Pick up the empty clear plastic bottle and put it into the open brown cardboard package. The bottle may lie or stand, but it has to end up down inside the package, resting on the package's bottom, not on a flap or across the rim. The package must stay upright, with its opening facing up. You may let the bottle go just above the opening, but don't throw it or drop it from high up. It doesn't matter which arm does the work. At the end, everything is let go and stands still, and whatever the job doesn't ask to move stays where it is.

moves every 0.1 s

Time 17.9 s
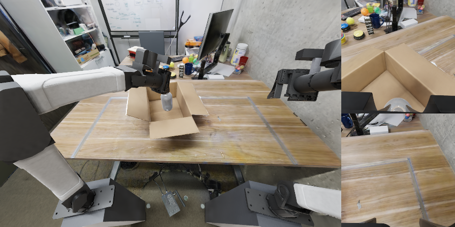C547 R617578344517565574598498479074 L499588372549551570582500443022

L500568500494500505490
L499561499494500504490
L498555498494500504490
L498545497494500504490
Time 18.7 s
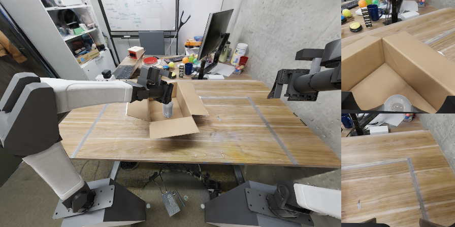C547 R617578344517565574598498479074 L499600372549552570582500443048

L498529497495500504505
L498529497495500504500
L498529498495500503500
L498529498495500503500
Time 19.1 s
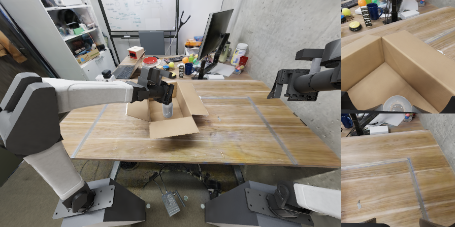C547 R617578344517565574598498479074 L499601372549553569582500442050

L498525497496500503500
L494511492497500502525
L491501487497500502525
L486485480498500502513
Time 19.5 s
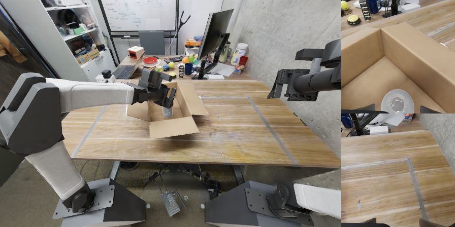C547 R617578344517565574598498479074 L498606370547558567582500442076

L483465476
L484448478
L484444480503500498500
L488451485502500498500
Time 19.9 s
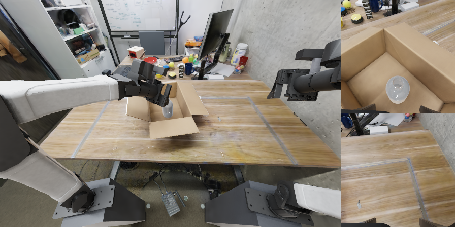C547 R617578344517565574598498479074 L492594361546560565582500442075

L493453491503500497500
L497464497504500497500
L499474501504499497500
L500484502503500498500
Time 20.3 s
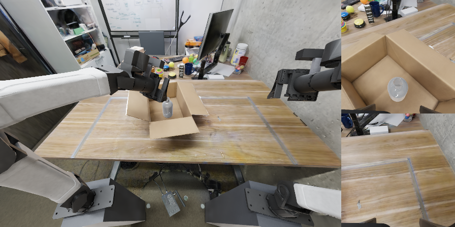C547 R617578344517565574598498479074 L491586359547558566582500442075

L500488501
L500488501
L500488501
L500488501
L500488501
L500488502
L500490502
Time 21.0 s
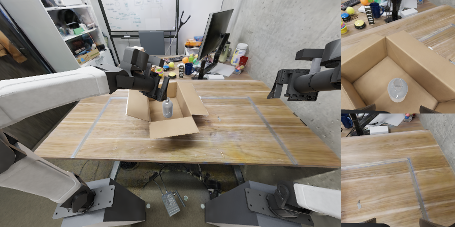C547 R617578344517565574598498479074 L491584360547558567582500442075

L500494501
L499497501
L499498500
L499498500
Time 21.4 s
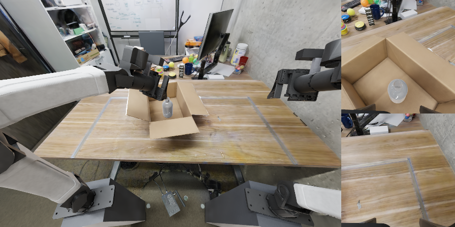C547 R617578344517565574598498479074 L491584360547557567582500442075

L499498501
L499498501
hold
hold
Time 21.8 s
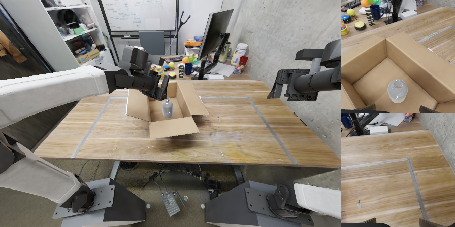C547 R617578344517565574598498479074 L491584360547557567582500442075

hold
hold
hold
hold
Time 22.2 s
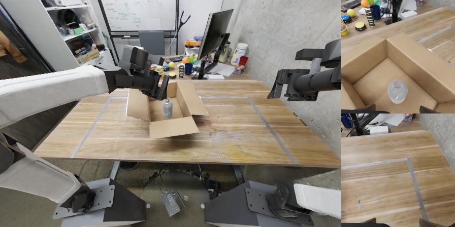C547 R617578344517565574598498479074 L491583360547557567582500442075

hold
hold
hold
hold
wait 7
done
